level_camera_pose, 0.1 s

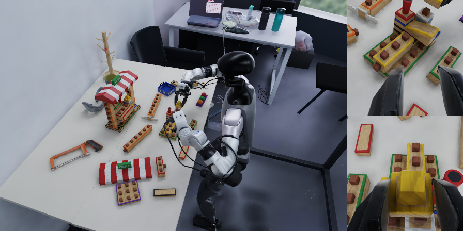R 28 843 951, -32 46 -83, -93 2 37, 31. L 29 801 770, -16 46 87, 94 -19 27, 26. Camera 972, 0 70 72, 100 0 0
R507711488468546417407502537031 L507700443484546587594481527026

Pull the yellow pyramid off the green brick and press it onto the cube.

R505716490467548419408500538019 L494695428458550576577475559025
